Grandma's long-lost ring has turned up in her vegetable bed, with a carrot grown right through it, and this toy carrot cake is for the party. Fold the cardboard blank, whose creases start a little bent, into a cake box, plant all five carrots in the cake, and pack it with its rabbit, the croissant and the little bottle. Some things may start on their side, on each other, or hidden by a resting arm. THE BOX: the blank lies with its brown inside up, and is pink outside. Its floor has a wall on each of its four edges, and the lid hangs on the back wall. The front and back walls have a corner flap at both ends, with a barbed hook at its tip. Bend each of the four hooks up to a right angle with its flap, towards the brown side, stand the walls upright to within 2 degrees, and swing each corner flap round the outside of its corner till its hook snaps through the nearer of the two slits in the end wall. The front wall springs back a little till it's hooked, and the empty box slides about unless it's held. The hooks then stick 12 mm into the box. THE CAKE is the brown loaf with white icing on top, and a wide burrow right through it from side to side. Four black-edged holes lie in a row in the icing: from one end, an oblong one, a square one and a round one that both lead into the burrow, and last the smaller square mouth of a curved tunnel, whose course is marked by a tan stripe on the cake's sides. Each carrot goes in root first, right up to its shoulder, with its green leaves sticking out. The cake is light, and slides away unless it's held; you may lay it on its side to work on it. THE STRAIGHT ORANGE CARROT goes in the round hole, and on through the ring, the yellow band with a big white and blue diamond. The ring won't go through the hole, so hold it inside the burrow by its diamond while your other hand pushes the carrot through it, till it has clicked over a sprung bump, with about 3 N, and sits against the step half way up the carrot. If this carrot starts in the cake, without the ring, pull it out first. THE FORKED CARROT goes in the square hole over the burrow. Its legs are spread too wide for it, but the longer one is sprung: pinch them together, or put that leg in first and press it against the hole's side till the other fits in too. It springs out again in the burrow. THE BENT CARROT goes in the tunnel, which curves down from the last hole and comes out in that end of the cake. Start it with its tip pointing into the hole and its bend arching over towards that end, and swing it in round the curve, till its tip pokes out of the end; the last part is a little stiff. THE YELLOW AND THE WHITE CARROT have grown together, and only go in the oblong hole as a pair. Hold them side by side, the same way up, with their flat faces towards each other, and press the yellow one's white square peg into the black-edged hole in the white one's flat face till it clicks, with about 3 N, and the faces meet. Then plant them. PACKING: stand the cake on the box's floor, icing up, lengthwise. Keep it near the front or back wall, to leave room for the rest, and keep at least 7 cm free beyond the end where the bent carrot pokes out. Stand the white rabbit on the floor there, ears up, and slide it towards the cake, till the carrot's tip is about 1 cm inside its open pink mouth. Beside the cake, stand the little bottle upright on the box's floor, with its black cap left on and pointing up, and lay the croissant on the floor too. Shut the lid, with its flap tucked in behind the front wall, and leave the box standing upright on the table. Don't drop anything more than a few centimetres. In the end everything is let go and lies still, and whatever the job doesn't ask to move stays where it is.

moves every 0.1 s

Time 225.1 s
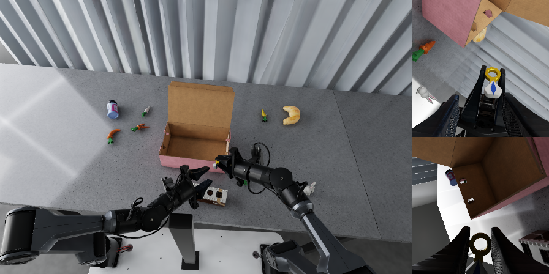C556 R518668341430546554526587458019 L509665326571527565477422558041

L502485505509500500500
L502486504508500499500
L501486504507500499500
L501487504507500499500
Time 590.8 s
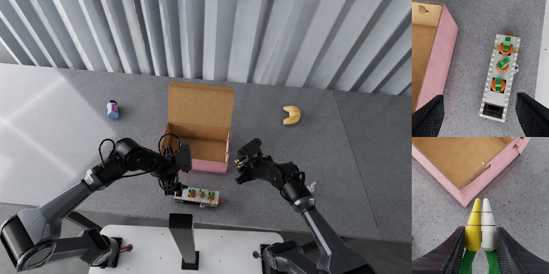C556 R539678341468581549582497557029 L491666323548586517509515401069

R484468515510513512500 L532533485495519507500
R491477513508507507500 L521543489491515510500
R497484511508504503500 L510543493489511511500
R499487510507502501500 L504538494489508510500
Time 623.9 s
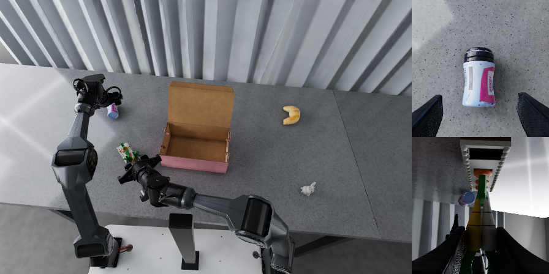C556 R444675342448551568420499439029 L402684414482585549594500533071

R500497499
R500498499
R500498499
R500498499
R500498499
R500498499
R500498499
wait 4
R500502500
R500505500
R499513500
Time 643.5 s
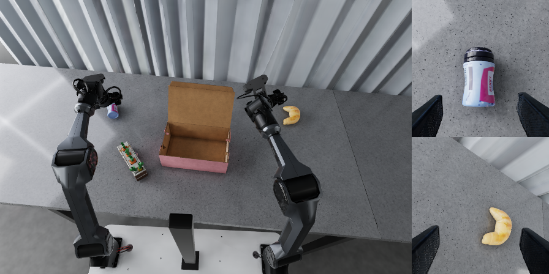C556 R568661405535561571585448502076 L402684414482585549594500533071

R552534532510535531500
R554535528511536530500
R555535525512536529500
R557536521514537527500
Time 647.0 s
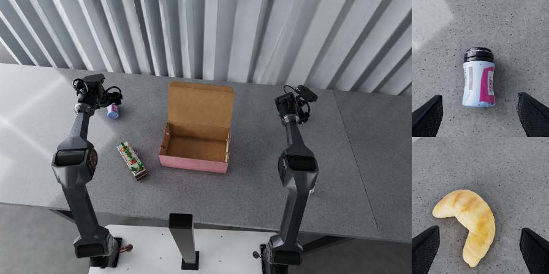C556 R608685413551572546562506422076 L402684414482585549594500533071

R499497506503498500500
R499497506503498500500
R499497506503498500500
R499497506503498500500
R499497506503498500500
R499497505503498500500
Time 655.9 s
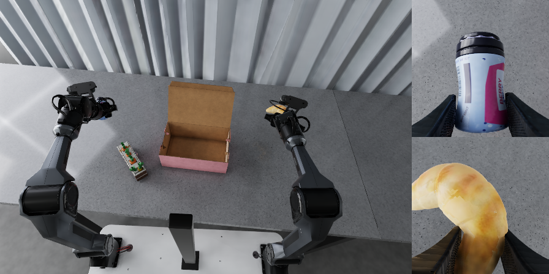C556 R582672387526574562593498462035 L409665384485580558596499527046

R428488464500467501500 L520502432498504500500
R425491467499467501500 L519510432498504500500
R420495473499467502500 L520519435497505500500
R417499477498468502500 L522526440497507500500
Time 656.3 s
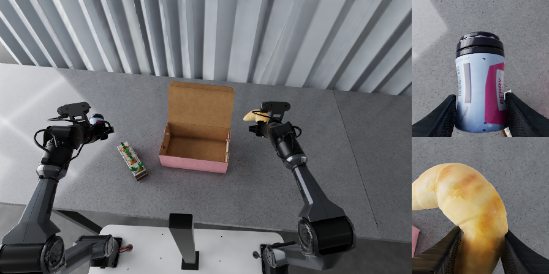C556 R559665375503573568600498498035 L414661358487577562597498523046

R414503483498469502500 L530532452496512499500
R412506487497469502500 L538535463494517498500
R410508496497469502500 L550534478494525497500
R408508504498469502500 L560533487494531497500
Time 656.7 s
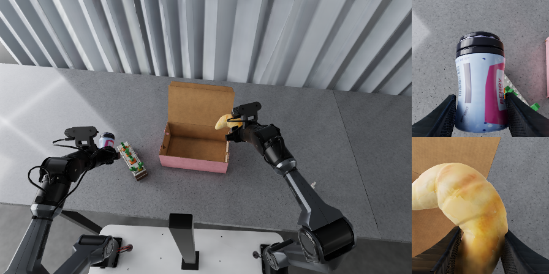C556 R530662370478574563593496537035 L429665341505576564600496498046

R407517512498469502500 L570529494495536496500
R408525516497470502500 L577525498497539495500
R415535519497477503500 L581519497500541494500
R421540520498485505500 L582517494502541493500
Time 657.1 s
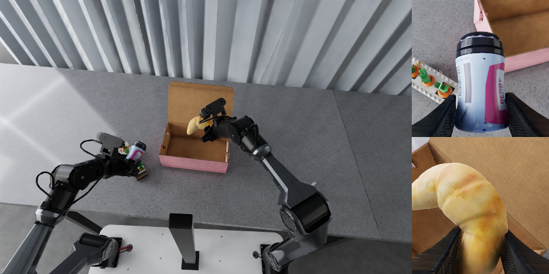C556 R508668374464576553579495561035 L449667337533573560590493458046

R440535517498493506500 L582516489503540492500
R456527513499498506500 L581515485504538492500
R472515509499501506500 L580515480506536490500
R481507508500502507500 L578515477507535489500
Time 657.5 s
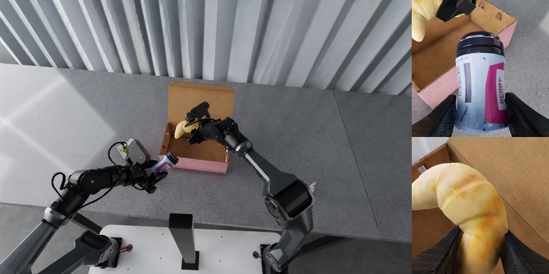C556 R498676376462577550576495565035 L473665328565560547560497420046

R485504507500501506500 L571516476508531489500
R486503506500501506500 L564517476507527490500
R487504506500501506500 L545519484502517493500
R487505506499501506500 L530520492497509496500
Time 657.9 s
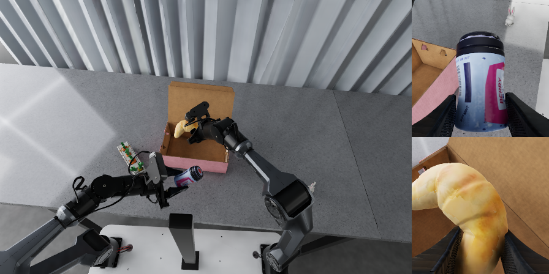C556 R498675376462577551576495564035 L490664319583544534534508406046

R487505506499501506500 L518522499492503499500
R487505506499501506500 L512523501489502501500
R487505505499501506500 L510524501488501501500
R487505505499501506500 L509524501488501501500
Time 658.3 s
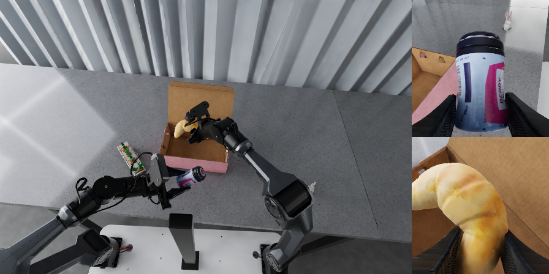C556 R498675377461577551576495564035 L491663319584542534533510406046

R487506506499501506500 L509524501488501501500
R487506506499501506500 L509524501487501501500
R487505505499501506500 L509524501487501501500
R487505505499501506500 L509524501487501502500
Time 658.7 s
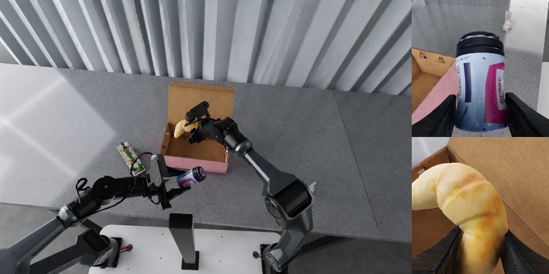C556 R498675377461577551576495564035 L491663319584542534533510406046

R487505505499501506500 L509524501487501502500
R487505506499501506500 L509524501487501501500
R487506505499501506500 L509523501487501501500
R489504504499501505500 L509524501488501502500
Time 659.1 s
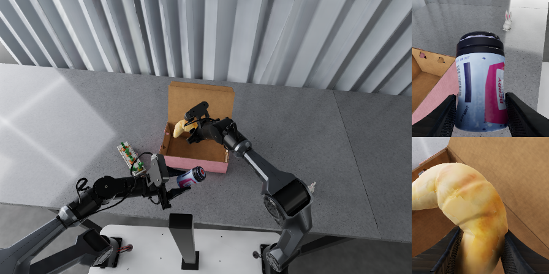C556 R497676377461576551576496564035 L491663319584542534533510406046

R490503504499501504500 L509524501487501502500
R491503503499501504500 L509524501487501501500
R491503503499501504500 L509524501487501501500
R491504502499501504500 L509524501487501502500
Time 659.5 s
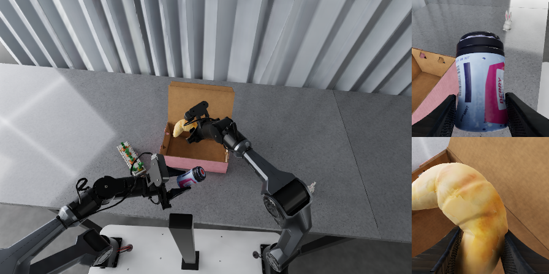C556 R497676377461576551577496564035 L491663319584542534533510406046

R491504502499501504500 L509524501487501502500
R491504502499501504500 L509524501487501502500
R491504502499500504500 L509523501487501501500
R491504502499500504500 L509523501487501501500
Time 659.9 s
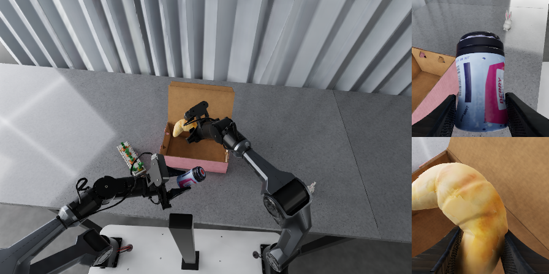C556 R496676378460576551577497564035 L491663319584542534533510406046

R493503502499500503500 L509523501488501502500
R494502502 L509523501488501502500
R494502502 L509523501487501501500
R494502502 L509523501487501501500
R495501502 L509523501488501501500
R494501502 L509523500488501501500
R495501502 L509523501487501501500
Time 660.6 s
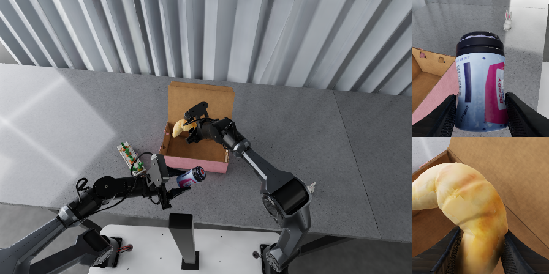C556 R496676378460576551577498564035 L491663319584542534533511406046

R495501502 L509524501487501502500
R495501502 L509523501487501502500
R495501502 L509523501487501501500
R495501502 L509523501487501501500
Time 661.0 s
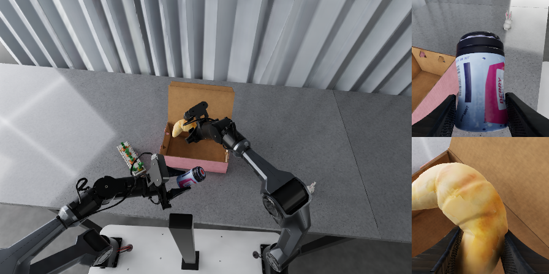C556 R495677378459576551577499564035 L491664319584542534533510406046

R496501502 L509523501488501501500
R497500501 L509523500488501501500
R498499501 L509523500487501501500
L509523501487501502500
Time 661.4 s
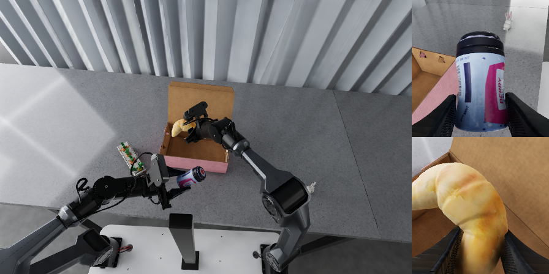C556 R495677378459576551577499564035 L491664319584542534533510406046

L509523501487501501500
L509523501487501501500
L509523501488501502500
R498503499 L509523500488501501500
R497507499 L509523501487501501500
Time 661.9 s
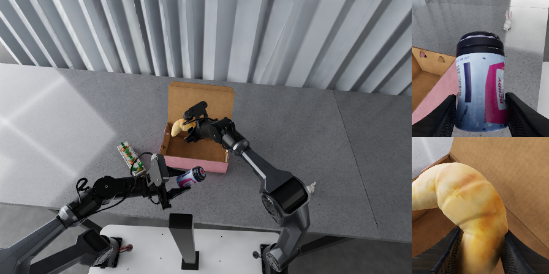C556 R494677378458575551577499564035 L491664319584542534533510406046

R496519499501501501500 L509523501488501502500
R497532498 L509523500488501501500
R498542498 L509523500487501501500
R500545499 L509523500487501502500
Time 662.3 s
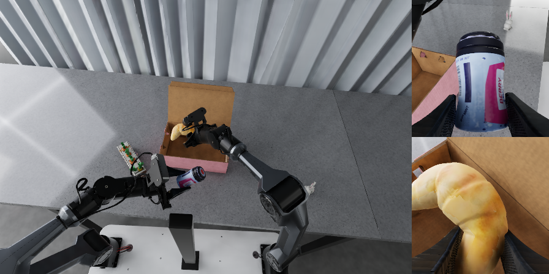C556 R493688378458574552577499563035 L491664319584542534533510406046

R500542500 L509523500487501501500
R500539501 L509523500487501501500
R500530502 L510522500488502501500
R501523504 L509523500488502501500
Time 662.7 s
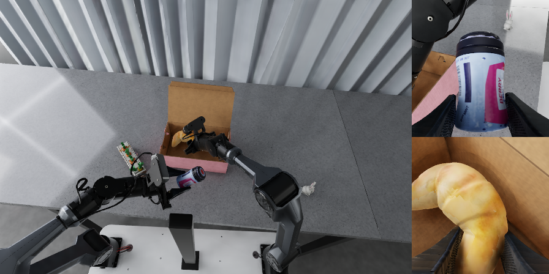C556 R493699379458575552577500563035 L491664319584542534533510406046

R502518504 L509523500488501501500
R503515505 L509523500487501502500
R505514504 L509523500487501502500
R505513502 L509523500487501501500
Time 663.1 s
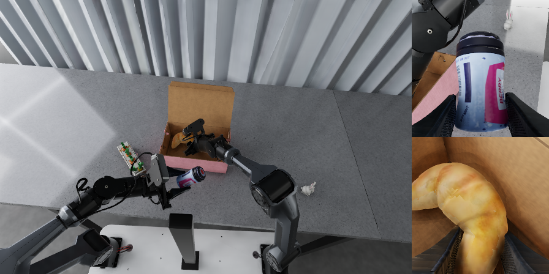C556 R492703380457574552577500564035 L491664319584542535534510406046

R505509500 L510522500488502501500
R505506500 L510522500488502501500
R505504500 L510522500488501501500
R505503500 L509522500487501501500
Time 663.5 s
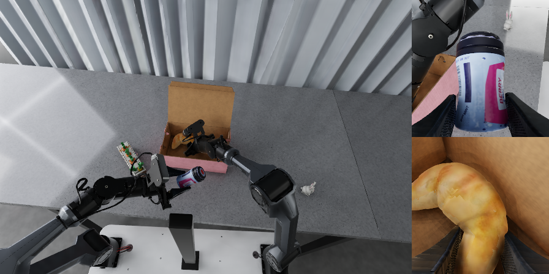C556 R492704380457574552577500564035 L491664319584542535533510406046

R505503500 L509523500487501501500
R505503499 L509523500487501501500
R505503499 L509523500487501501500
R504502500 L509523500487501501500
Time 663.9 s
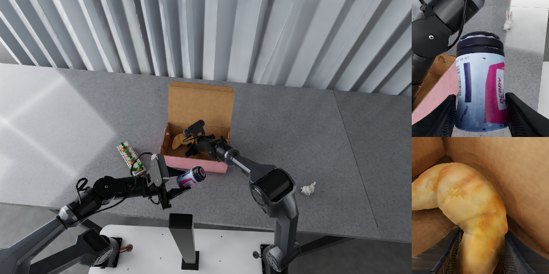C556 R493704380458574552577500564035 L491664319584542534533510406046

R503501500 L509523500487501501500
R503501500 L508520500489502502500
R503501500 L506515499492502501500
R503500500 L504509498495501501500
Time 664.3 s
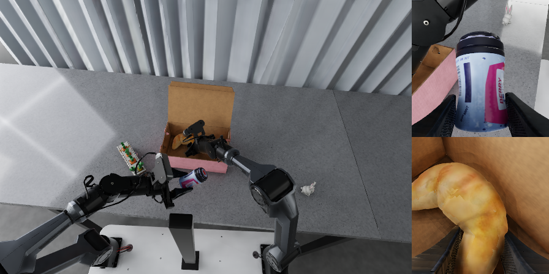C556 R493704380458574552577500564035 L493668320583545531534503406046

R503500500 L503505498497501500500
R503501500 L502505499
R503500500 L502506498
R503501500 L502506498
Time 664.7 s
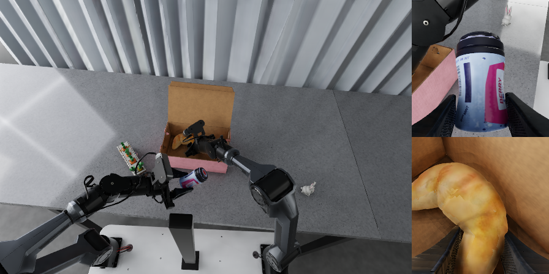C556 R493704380458574552577500564035 L493668319584545531534502406046

R503501500 L502506499
R503501500 L502505499
R503500500 L502505499
R503500500 L502505499
R503501500 L502505499
R502501499 L502505499
R502500499 L502504499
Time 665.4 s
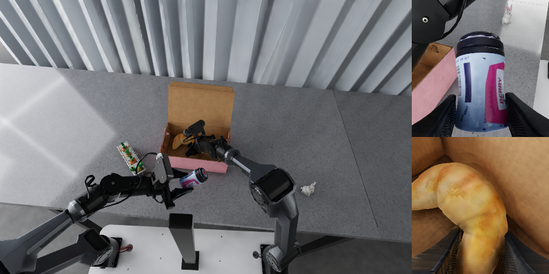C556 R493704380458574552577500564035 L493669320583546531534501406046

R502500499 L501503499
R502500499 L501501498
R502500499
R502500500
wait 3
R501500500
R501501500
R501502500
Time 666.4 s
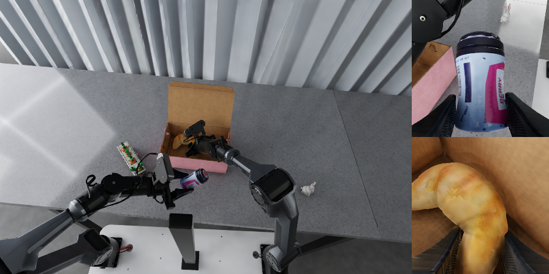C556 R493705380458575552577500563035 L494669319583546530533501406046

hold
hold
R500501500500500499514
R500501500500500499513
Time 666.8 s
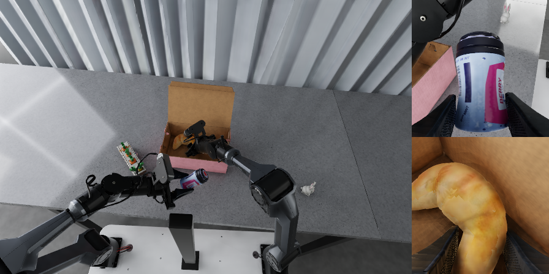C556 R494705380458574552577499563044 L494669319583546530533501406046

R500501500499500500507
hold
hold
hold
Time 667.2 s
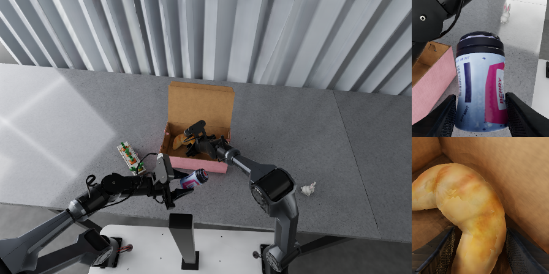C556 R494705380458574552577500563048 L494669319583546530533501406046

hold
hold
R500494498
R500488496
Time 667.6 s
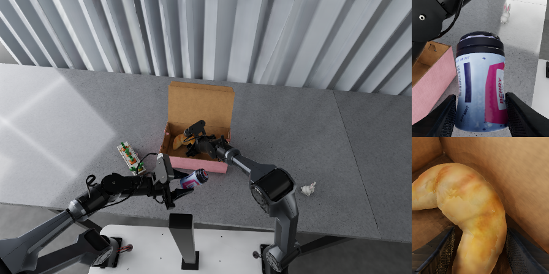C556 R494705380458575551577500563048 L494669319583546530533501406046

R500470495
R500453494
R501439494
R503435494
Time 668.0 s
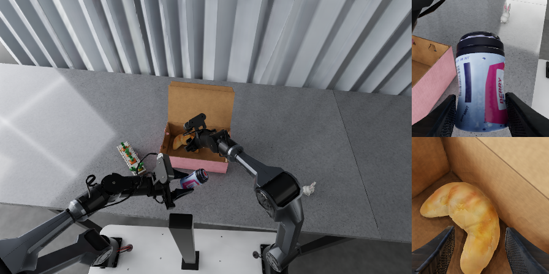C556 R494691379458575551577500563048 L494669319583546530533501406046

R513438488503501501500
R523442483503502501500
R538447475505504502500
R548454469505506503500
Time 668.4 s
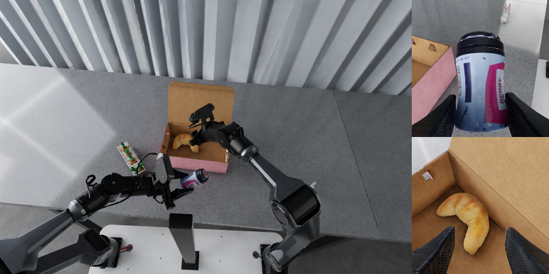C556 R501672373457572555579499562048 L494669319583546530533501406046

R554463462506507504500
R555470459506507503500
R554479456505507504524
R551485456504507504524
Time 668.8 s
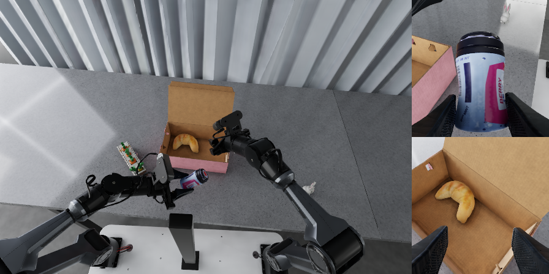C556 R522658355459564565584499555071 L494669319583546530533501406046

R542495457499508507511
R532501459495509511500
R517506464487511516500
R506508469481513520500
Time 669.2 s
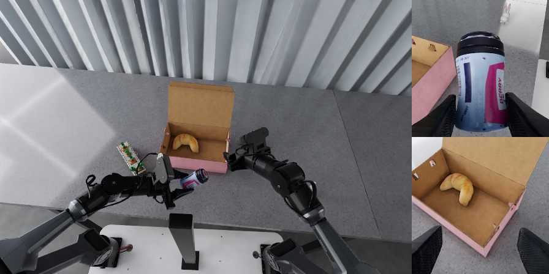C556 R530655342456561567588512546071 L494669319583546530533501406046

R492509473472513525500
R482508475466514528500
R473505475462513529500
R469501475461512530500
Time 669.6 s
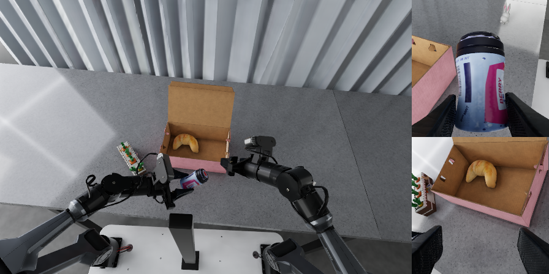C556 R526654332446564554583551523071 L494669319583546530533501406046

R466500473459511529500
R465500472457509528500
R467501474459507524500
R470501477462505520500
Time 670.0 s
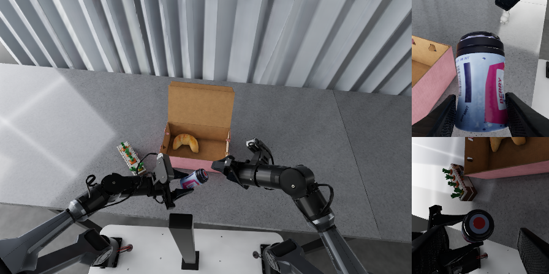C556 R518650322430561538563577490071 L494669319583546530533501406046

R476508484470503514500
R481515490477501510500
R486522496484499505500
R490526500488499502500
